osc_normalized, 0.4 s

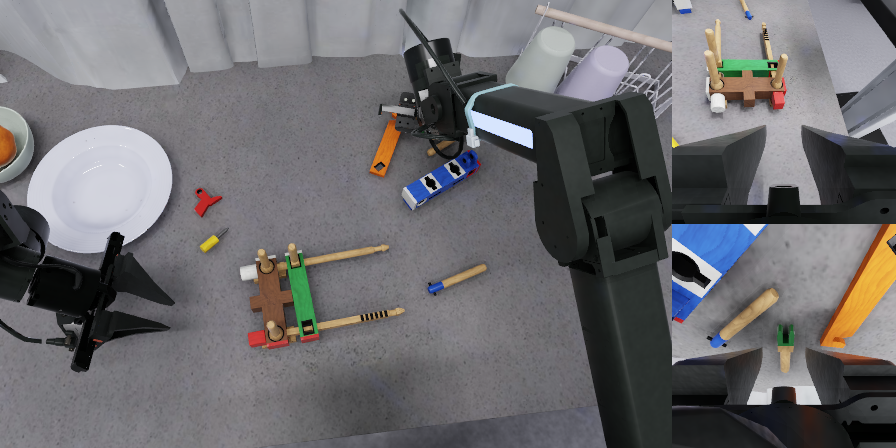R 574 -290 35, 44 -24 -86, 46 89 -1, 41. L 346 168 136, -34 -70 -63, -94 27 21, 32. Camera 157 6 756, 36 -11 -92, -29 -96 1

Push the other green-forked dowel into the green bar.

[0.037, -0.021, -0.056, 0.000, 0.000, 0.000, 0.07, 0.000, 0.000, 0.000, 0.000, 0.000, 0.000, 0.26]
